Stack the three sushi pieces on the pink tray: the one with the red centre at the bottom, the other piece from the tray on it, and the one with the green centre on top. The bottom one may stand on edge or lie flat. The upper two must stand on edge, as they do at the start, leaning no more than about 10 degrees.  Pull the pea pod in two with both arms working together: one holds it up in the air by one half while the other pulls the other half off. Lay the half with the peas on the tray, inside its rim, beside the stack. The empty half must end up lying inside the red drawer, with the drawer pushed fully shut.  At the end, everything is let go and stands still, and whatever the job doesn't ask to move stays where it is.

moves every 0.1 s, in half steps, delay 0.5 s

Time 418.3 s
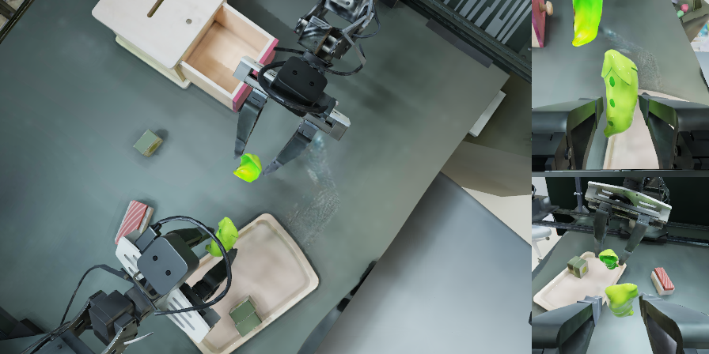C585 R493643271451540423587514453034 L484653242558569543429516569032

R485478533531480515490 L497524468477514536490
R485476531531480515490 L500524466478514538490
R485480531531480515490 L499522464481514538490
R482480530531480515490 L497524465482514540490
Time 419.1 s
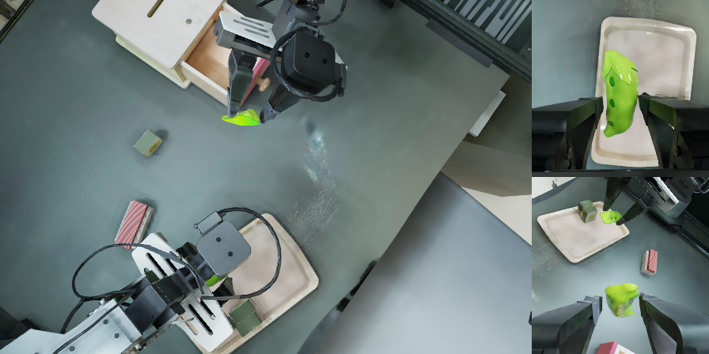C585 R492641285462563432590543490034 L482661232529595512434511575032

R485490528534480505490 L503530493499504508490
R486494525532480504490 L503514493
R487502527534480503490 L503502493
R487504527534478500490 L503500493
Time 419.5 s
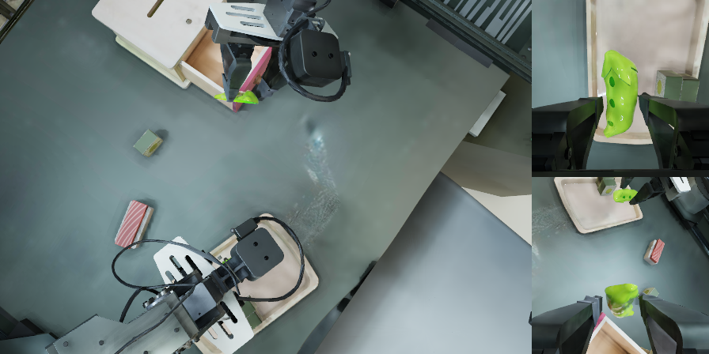C585 R491640291467574442586549514034 L481666228506600502438503579032

R486502525535478497490 L504500492
R486504525535480497490 L503502493
R487504527535480494490 L502500496
R487502527535478494490
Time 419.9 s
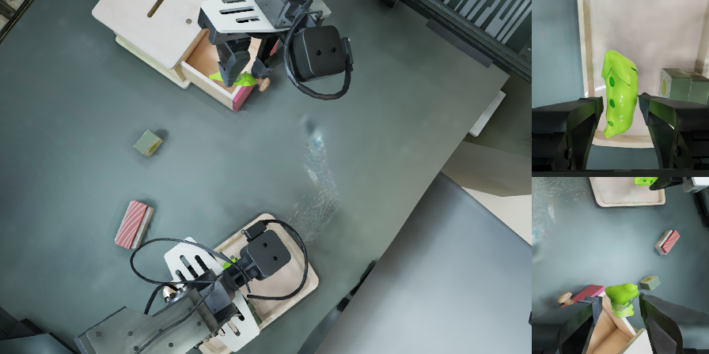C585 R490640297472586457580546539034 L481670227501600500439500579031

R489504525534480493490
R486502522531484492490
R489500515523488494490
R489500513518490494490
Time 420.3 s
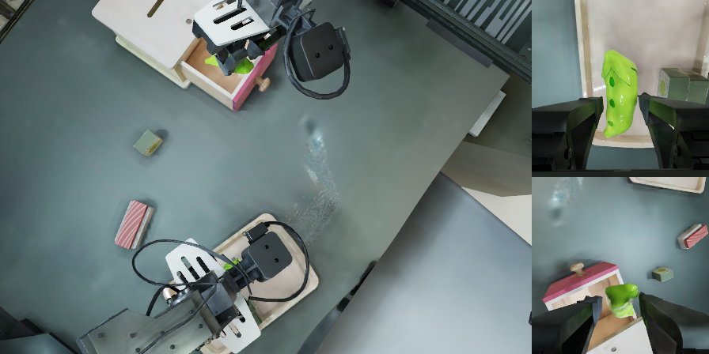C585 R489642302478593471573535558034 L481670227501600500440500580031

R491500514518490494490
R491502514521488492490
R491500509515492494490
R492500506514494495490
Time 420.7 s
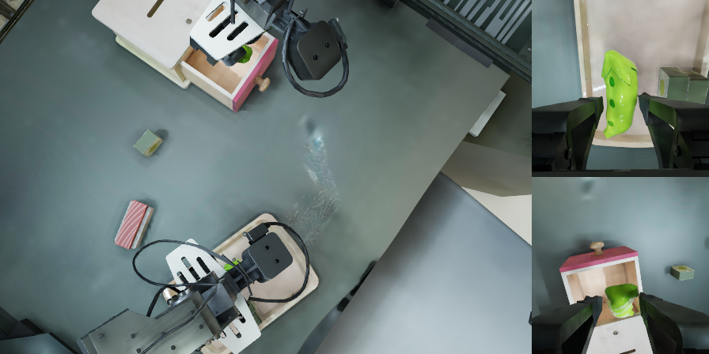C585 R488643307485598490565517574034 L481670226501600500440500580031

R493500507513494493490
R494498505508496497490
R493496500
R493494497
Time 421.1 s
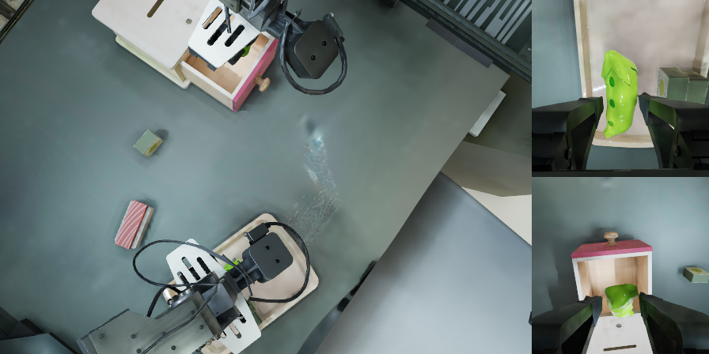C585 R488643309488599500560507580034 L481670227501600500440500580031

R495496496
R495494496
R496496495
R498498497
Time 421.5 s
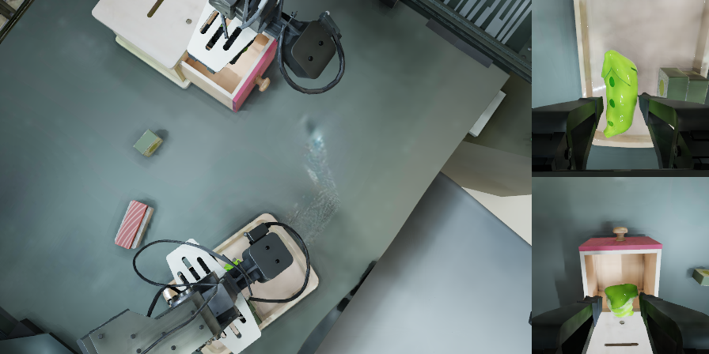C585 R487644311490599506557501582034 L481670227501600500440500580031

R496498498
hold
hold
hold
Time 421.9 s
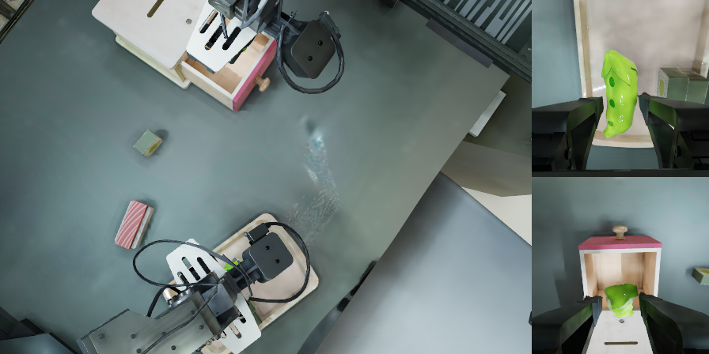C585 R487643311490599506557501582034 L481670227501600500440500580031

hold
hold
hold
hold
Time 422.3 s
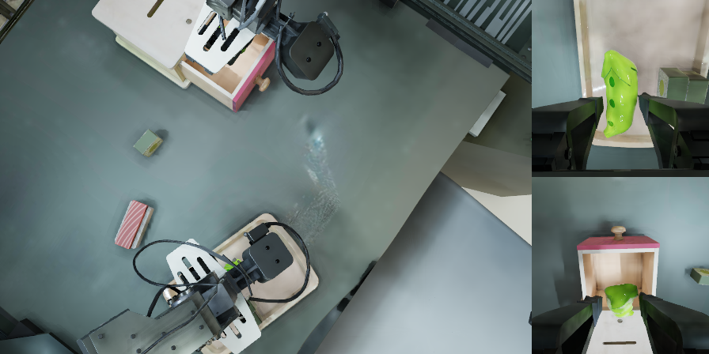C585 R487643310490599506557501582034 L481670227501600500440500580031

hold
R502512499 L498508497
R502522499 L495514496
R501546502502502499490 L493528493499500498490
R502568506 L486540491
R492576516 L485542493
R484576522 L488540494
R480572524 L489532495
R484568522 L489524495
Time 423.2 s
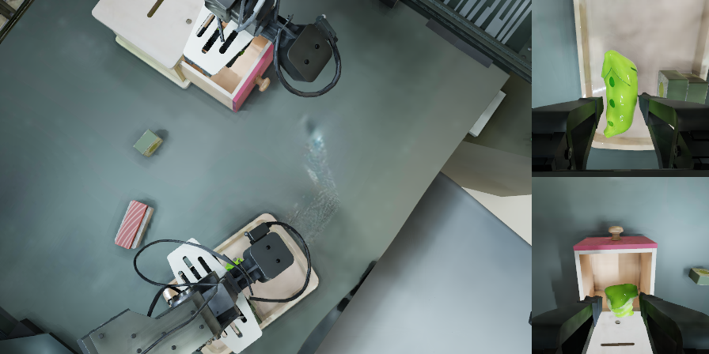C585 R486645310490599505557502582034 L482671227502600501440500580031

R492558516 L489516495498500501514
R500552510 L489512495498500501511
R504546509 L489510495498500501507
R506542508 L489508495
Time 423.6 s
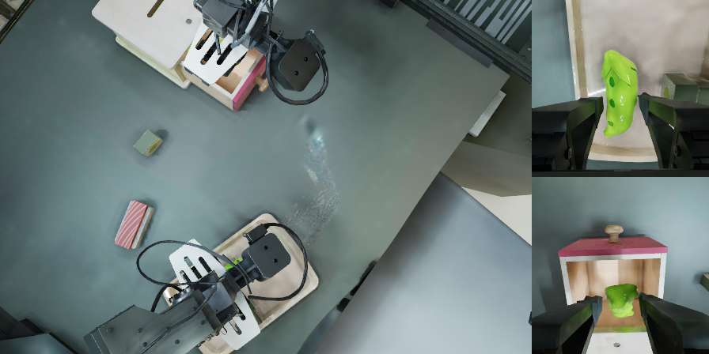C585 R484656311490599505558501581034 L481677226503600501440501580031

R507534510 L486508495
R507528510 L489508495
R507518510502500499514 L490486497
R508514511503500498506 L494466499
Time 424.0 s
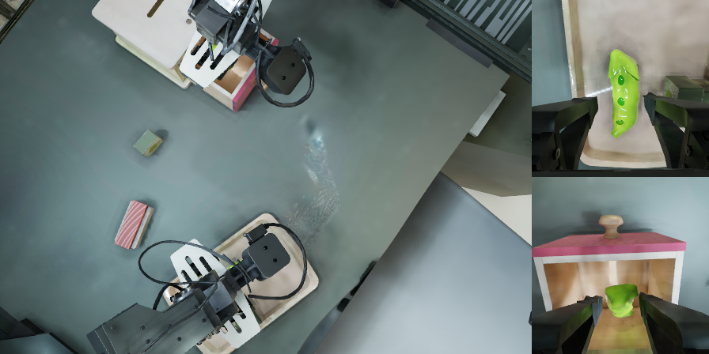C585 R481665312490599505558502581034 L481678226503600501440501580042

R507508510 L497436500500502500500
R509508509 L504416502502506499500
R508508511 L509414506503510498500
R506506508 L513438501503522498500
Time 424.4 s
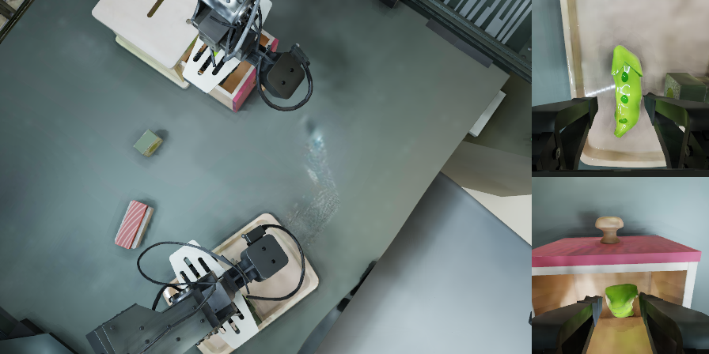C585 R481670312490599505557502582036 L480679226503600501440501580042

R506506508 L516458498503534498500
R505488506 L518472494502540496500
R504468505 L520478493504542495500
R502438499 L520480493504538495500
